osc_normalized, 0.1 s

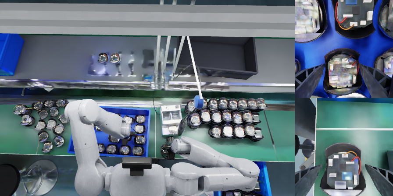R 155 -161 23, 1 27 -96, 100 0 1, 79. L 237 120 24, 0 0 -100, -100 4 0, 64. Camera 71 -45 1254, 35 2 -94, 2 -100 -1

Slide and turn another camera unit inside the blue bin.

[-0.002, -0.030, 0.017, 0.027, 0.005, 0.003, -0.94, 0.039, 0.002, 0.001, 0.000, 0.000, 0.000, -0.22]
